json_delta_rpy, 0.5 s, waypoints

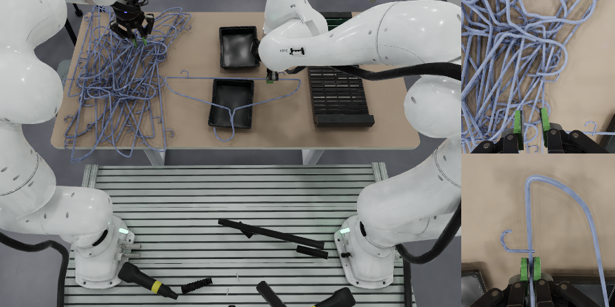R 485 -119 65, 1 1 -100, -100 1 -1, 4. L 575 305 140, -3 -4 -100, 20 -98 4, 20. Camera -192 7 945, 42 0 -91, 0 -100 0

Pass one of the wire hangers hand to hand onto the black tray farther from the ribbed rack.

{"right": {"position": {"x": -1.7, "y": 0.4, "z": 1.0}, "rotation": {"roll": -0.1, "pitch": 0.2, "yaw": 0.1}, "grip": 0.00}, "left": {"position": {"x": 18.4, "y": 66.1, "z": -15.2}, "rotation": {"roll": 1.8, "pitch": -1.3, "yaw": -34.2}}}
